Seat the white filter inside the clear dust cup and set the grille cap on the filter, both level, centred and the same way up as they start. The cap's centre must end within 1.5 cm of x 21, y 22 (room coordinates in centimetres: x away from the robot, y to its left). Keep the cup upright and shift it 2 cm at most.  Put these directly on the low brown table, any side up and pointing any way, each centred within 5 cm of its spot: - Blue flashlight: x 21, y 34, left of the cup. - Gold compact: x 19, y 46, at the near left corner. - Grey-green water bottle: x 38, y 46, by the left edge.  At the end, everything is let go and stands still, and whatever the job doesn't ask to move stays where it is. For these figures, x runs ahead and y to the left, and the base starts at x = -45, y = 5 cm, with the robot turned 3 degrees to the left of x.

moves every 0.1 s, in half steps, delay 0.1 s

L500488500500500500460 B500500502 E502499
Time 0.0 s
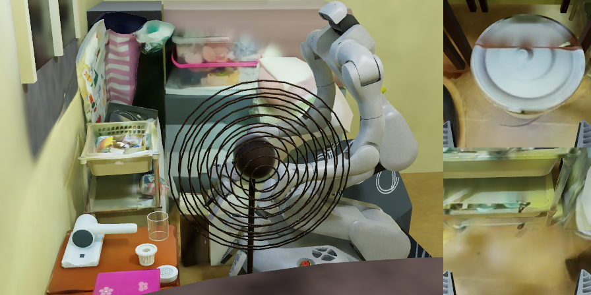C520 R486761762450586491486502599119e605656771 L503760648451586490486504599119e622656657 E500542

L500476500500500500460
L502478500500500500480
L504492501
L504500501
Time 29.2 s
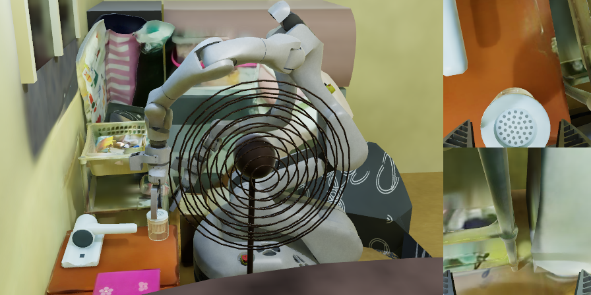C520 R446761783449586497497502600119e565656778 L444708667494600501509500600083e492559635 E500542

L502478498
L502490498
L504498498
L504498500
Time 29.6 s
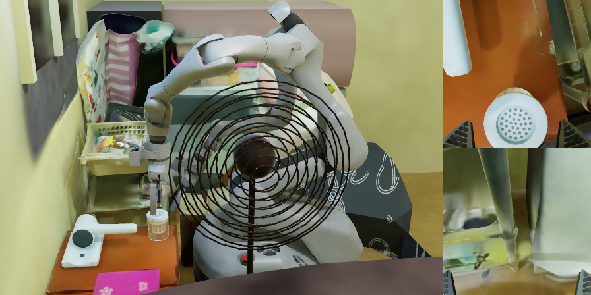C520 R446761783449586497497502600119e565656778 L444705667494600501509500600083e493557635 E500542

L504498500
hold
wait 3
L500492498e504494498
L494466492498502504500e514476490
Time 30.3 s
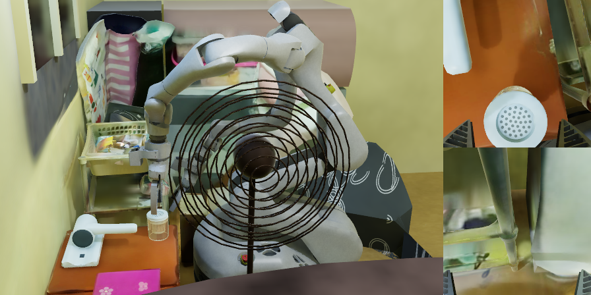C520 R446761783449586497497502600119e565656778 L444704666495600501509500600083e494555634 E500542

L488432488496502510500e531454481
L484402490496504516500e547434473
L484378492495504520500e563424468
L486362498495504522500e577422464
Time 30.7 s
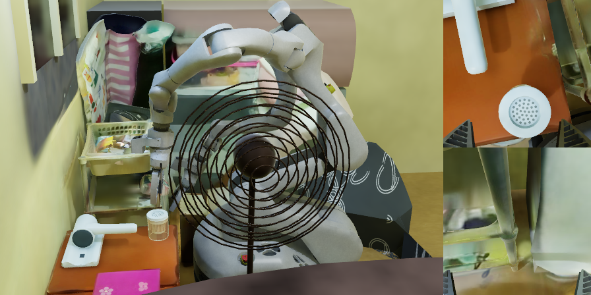C520 R446761783449586497497502600119e565656778 L445688663487599497512505599083e502545629 E500542

L494358506495504524500e589428463
L504362514497506526500e595438463
L511372522499508526500e597450465
L513384526499508524500e589464471
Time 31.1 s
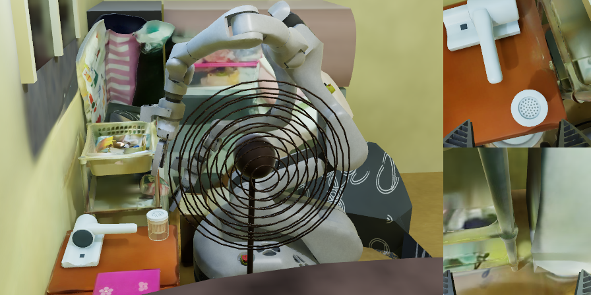C520 R446761783449586497497502600119e565656778 L448663664473596494515510598083e519533623 E500542

L515402526499506520500e575476476
L513428522499506516500e559486482
L505456516500504512500e534494489
L498478508500502506500e514498496
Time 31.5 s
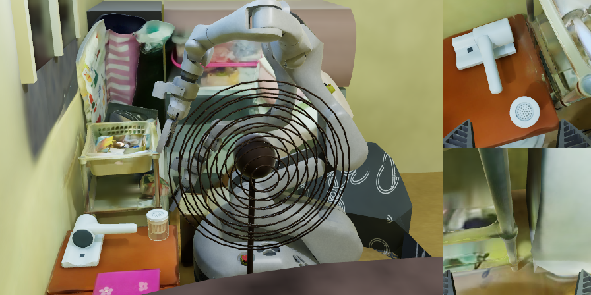C520 R446761783449586497497502600119e565656778 L451649669463593495518513597083e530529619 E500542

L496492502
L496496500
L496496500
L496496500
L496498500
L496498500
hold
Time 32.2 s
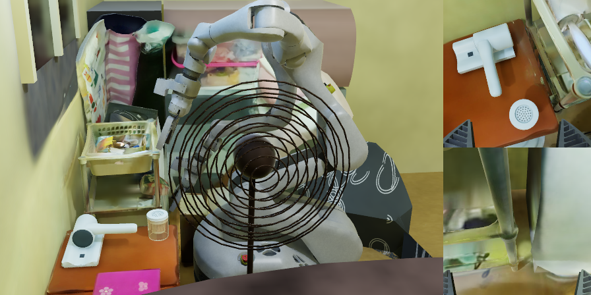C520 R446761783449586497497502600119e565656778 L451648669462592495518513597083e532529618 E500542

hold
L494500502500498500500e496498502
L478498509502492502500e484496509
L459502517504486504500e467492519
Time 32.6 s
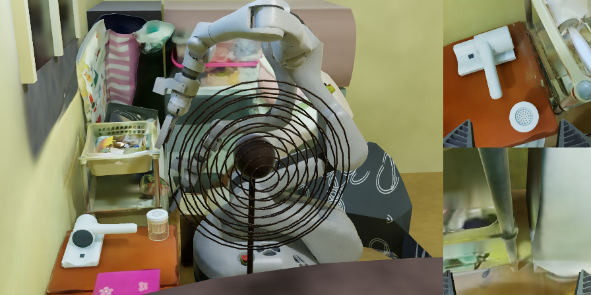C520 R446761783449586497497502600119e565656778 L449647670461592495516513598083e530529620 E500542

L445506526506482506500e451492528
L433510542510478506500e437494538
L426516558512476506500e424500548
L426524574514476506500e414510553
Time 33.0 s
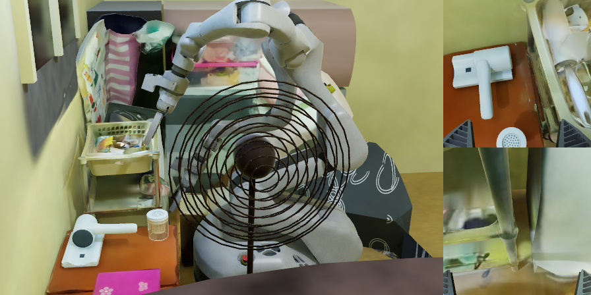C520 R446761783449586497497502600119e565656778 L434646679456590495501506600083e519528627 E500542

L433534590516476505500e408522557
L445544602518474503500e408534561
L460552609520474499500e412544561
L476556609520476497500e422550558
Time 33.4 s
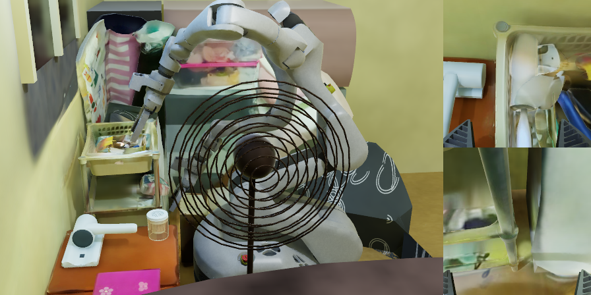C520 R446761783449586497497502600119e565656778 L420650700453588499483492598083e503533638 E500542

L489554602518478495500e432550552
L501550586516482493500e447548544
L508542566514486492500e463538533
L509530540508492494500e477526519
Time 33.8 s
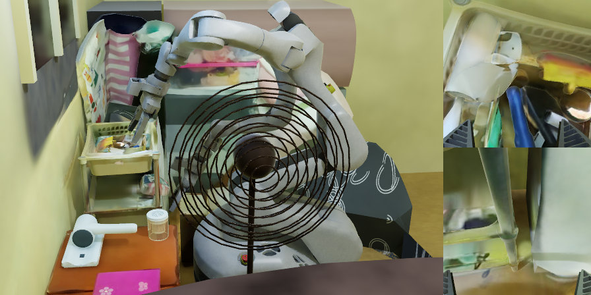C520 R446761783449586497497502600119e565656778 L419657718455589504469480593083e493540646 E500542

L505516518e490512510
L504508504
L502504500
L502504500
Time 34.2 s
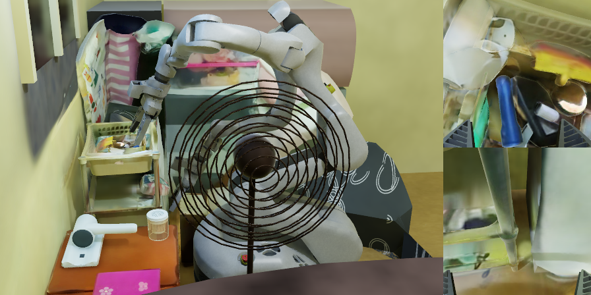C520 R446761783449586497497502600119e565656778 L419659720456590505468479593083e491542648 E500542

L502504500
L502504500
L502504500
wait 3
L500502498500500500460
L500502498500500500460
L500500500500500500473
hold
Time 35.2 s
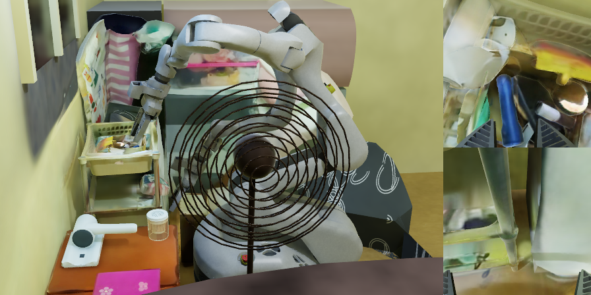C520 R446761783449586497497502600119e565656778 L419659720456590505468480593038e490542648 E500542

hold
hold
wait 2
L492520498496500498500e490508514
L478562495490500496500e471530543
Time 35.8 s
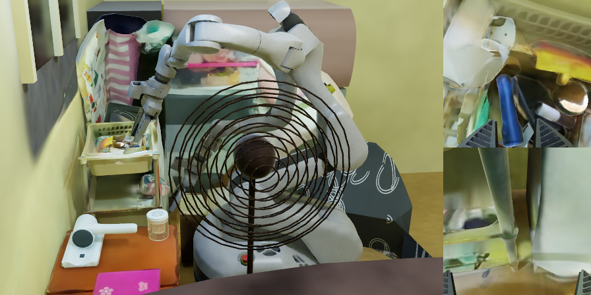C520 R446761783449586497497502600119e565656778 L418660720456590504468480592036e489544650 E500542

L472598495484500493500e458548565
L478586501486502494500e464546559
L494544504492504498500e483524529
L500512502
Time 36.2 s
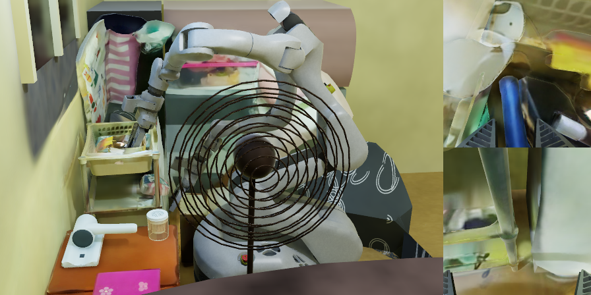C520 R446761783449586497497502600119e565656778 L414674719460591497467489594036e484550658 E500542

hold
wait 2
L498500500500500500495
L500500500500500500495
L500500500500500500491
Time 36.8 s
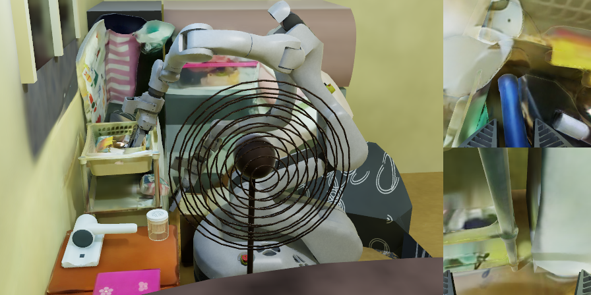C520 R446761783449586497497502600119e565656778 L414675719459591497467489594031e484550659 E500542

L498498500500500500491
L498498500500500500491
L500498500500500500495
L500498500500500500495
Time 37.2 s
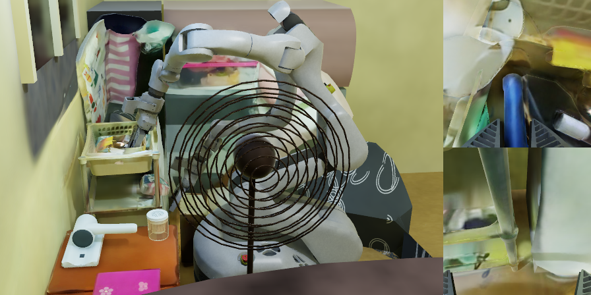C520 R446761783449586497497502600119e565656778 L414675719459591496467489594027e484550658 E500542

L500498502500500500495
L504458506508502502506e515478472
L515382519522508507500e548442424
L519358521524510511500e561436412
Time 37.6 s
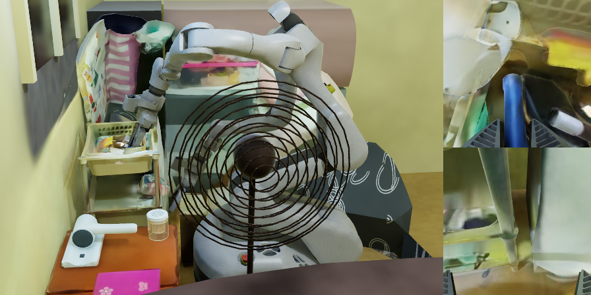C520 R446761783449586497497502600119e565656778 L416666721458591504470483594027e486547654 E500542

L508414508512506508500e538464449
L504476500
L502496500
hold
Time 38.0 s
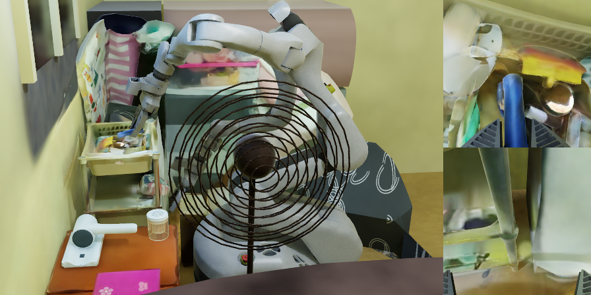C520 R446761783449586497497502600119e565656778 L417655722455589509473477594027e492542646 E500542

hold
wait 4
L488496496502500502500e502502492
L459484479504504508500e511506474
L422470451505510518500e522510453
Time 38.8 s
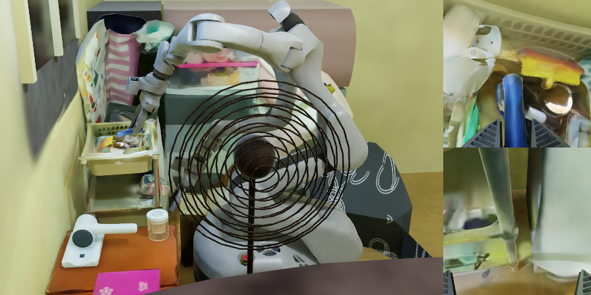C520 R446761783449586497497502600119e565656778 L414653721453588511476475594027e494542642 E500542

L403468415503512524500e534516433
L402472377499514524500e544520423
L419486345493514520500e555526418
L448508316487512516500e565532418
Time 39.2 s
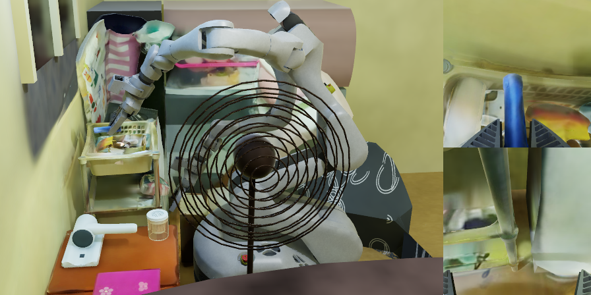C520 R446761783449586497497502600119e565656778 L395647700440578518493473596027e502546630 E500542

L482536303486510508500e569534422
L514552306486508498500e568534434
L534560323486504492500e562532446
L543558359488500492500e549526462
